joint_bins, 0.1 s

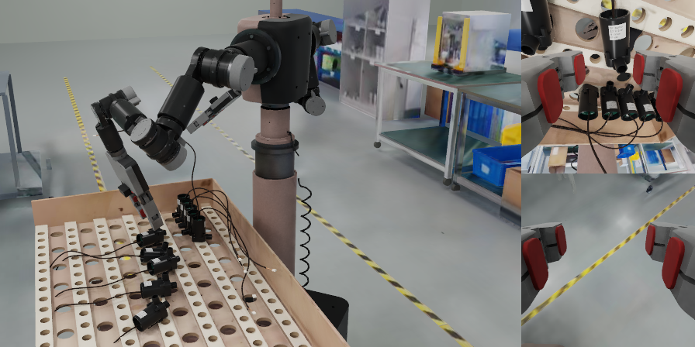R joints -103 88 -120 131 -26 -74 -158, 536 -405 193, 76 1 -65, 2 -100 1, 106. L joints -97 -42 117 -117 -67 87 -96, 273 369 108, -11 -37 -92, 84 -53 12, 67. Torso joints 79. Base. Camera -723 1819 896, 37 -86 -34, -92 -39 0

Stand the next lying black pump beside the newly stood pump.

128 128 128 128 128 128 128 255 124 125 132 132 130 131 122 166 128 128 128 128
